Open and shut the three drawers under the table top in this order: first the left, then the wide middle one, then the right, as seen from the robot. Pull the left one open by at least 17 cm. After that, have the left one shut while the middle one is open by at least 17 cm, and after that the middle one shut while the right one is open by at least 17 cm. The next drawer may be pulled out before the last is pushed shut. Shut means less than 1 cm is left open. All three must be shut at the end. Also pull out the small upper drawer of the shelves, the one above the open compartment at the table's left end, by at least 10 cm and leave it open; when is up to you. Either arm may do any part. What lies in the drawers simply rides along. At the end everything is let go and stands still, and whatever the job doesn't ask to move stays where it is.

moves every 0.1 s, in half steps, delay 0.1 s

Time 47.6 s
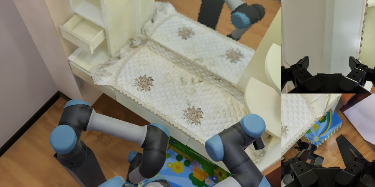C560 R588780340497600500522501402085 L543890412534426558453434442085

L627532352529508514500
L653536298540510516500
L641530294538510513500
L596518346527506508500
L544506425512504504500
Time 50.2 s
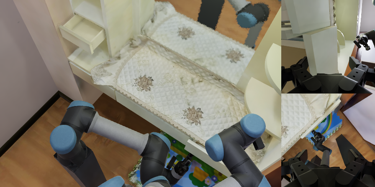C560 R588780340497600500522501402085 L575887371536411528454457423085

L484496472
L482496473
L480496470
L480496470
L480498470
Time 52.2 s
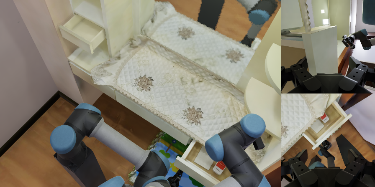C560 R588780340497600500522501402085 L559886347535411528454457423085

L487500485
L487500485
L488500486
L489500488
L491500489
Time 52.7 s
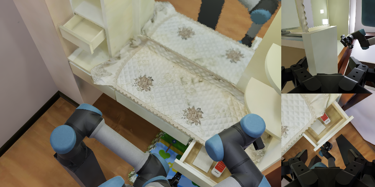C560 R588780340497600500522501402085 L557886344536411528454457423085

L491500489
L493500490
L494500492
L493500493
L493502493
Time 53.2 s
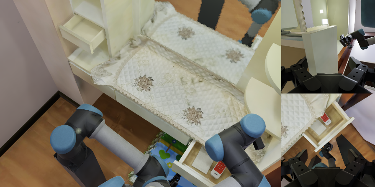C560 R588780340497600500522501402085 L556886342536411528454457423085

L493502493
L494502494
L494500494
L494500494
L494500494
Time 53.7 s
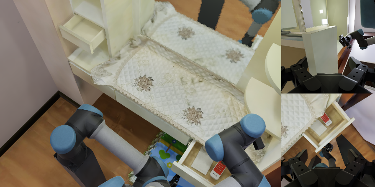C560 R588780340497600500522501402085 L555886341536411528454457423085

L494500494
L494500494
L494500494
L494500494
L495500496
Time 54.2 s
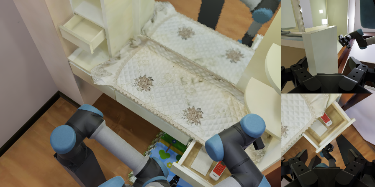C560 R588780340497600500522501402085 L554886340536411528454457423085

L495500496
L496500498
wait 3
L506500508
L512500518
L518500527
L521498527
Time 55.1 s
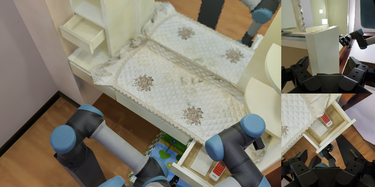C560 R588780340497600500522501402085 L554887341536411528454457423085

L523496528
L523496528
L523496528
L521496524
L523494523
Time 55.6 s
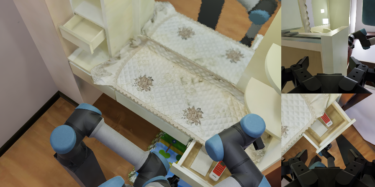C560 R588780340497600500522501402085 L558887347536411528454457423085

L524494525
L525494527
L523494528
L523494528
L525494529
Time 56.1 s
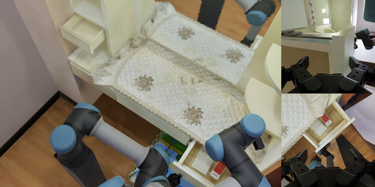C560 R588780340497600500522501402085 L562887353536411528454457423085

L526494531
L522494526
L522494526
L522494526
L526492531
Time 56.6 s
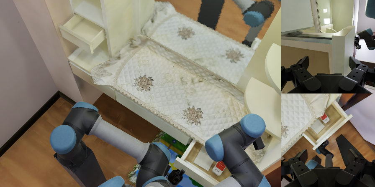C560 R588780340497600500522501402085 L566887358536411528453457423085

L526492531
L526494531
L525494529
L525494529
L522494526
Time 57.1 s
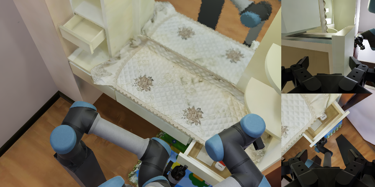C560 R588780340497600500522501402085 L571887365536411528453457423085

L523494528
L523494528
L526492531
L525492529
L526492531
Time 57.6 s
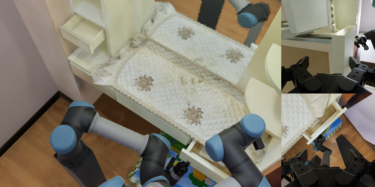C560 R588780340497600500522501402085 L575887370536411528454457423085

L524494532
L526494531
L521492527
L521494527
L522494529
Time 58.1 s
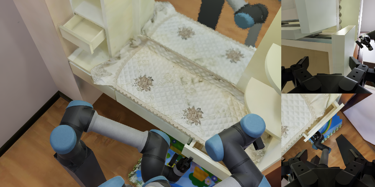C560 R588780340497600500522501402085 L579887376536411528453457423085

L526494531
L524494532
L523496530
L520496530
L519496528
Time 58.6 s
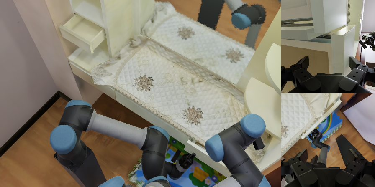C560 R588780340497600500522501402085 L583887382536411528453457423085

L518496527
L515496522
L512498518
L511498517
L510498515
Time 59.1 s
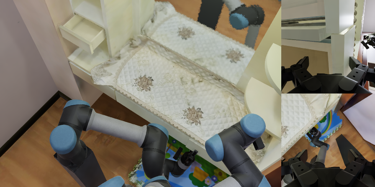C560 R588780340497600500522501402085 L586887386536411528453457423085

L506498513
L502504506
L499508503
L498512501
L500510500
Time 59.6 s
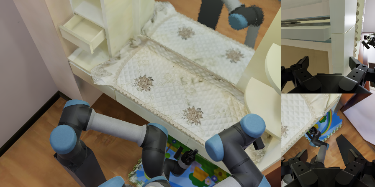C560 R588780340497600500522501402085 L587887386536411528453457423085

L500510500
L499510498
L499510498
L499508498
L499508498
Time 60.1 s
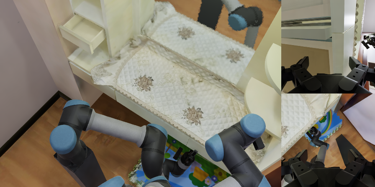C560 R588780340497600500522501402085 L586889386536411528453457423085

L499508498
L502506499
L500504500
L500504500
L499506498
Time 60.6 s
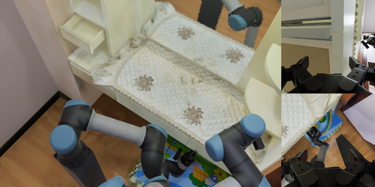C560 R588780340497600500522501402085 L586891386536411528453457423085

L499506498
L499506498
L499506498
L499506498
L499506498
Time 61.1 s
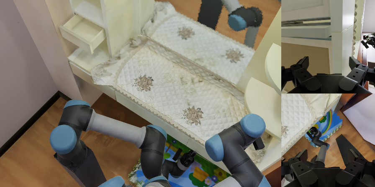C560 R588780340497600500522501402085 L586892385536411528453457423085

L499506498
L500504500
hold
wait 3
L475514466
L421540408
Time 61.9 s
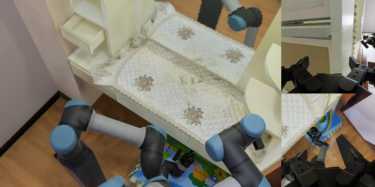C560 R588780340497600500522501402085 L585893384536411528453457423085

L398548388
L432532430
L479508480
hold
hold
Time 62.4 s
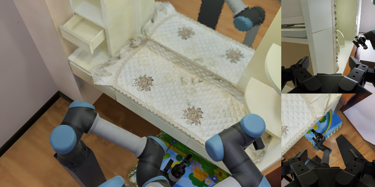C560 R588780340497600500522501402085 L572899370536411528453457423085

hold
hold
hold
hold
hold
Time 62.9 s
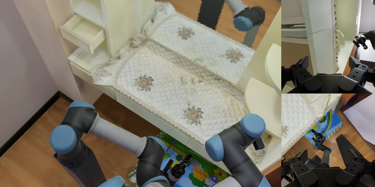C560 R588780340497600500522501402085 L572899370536411528453457423085

hold
hold
hold
hold
hold
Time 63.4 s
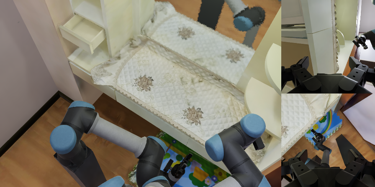C560 R588780340497600500522501402085 L572899370536411528454457423085

done
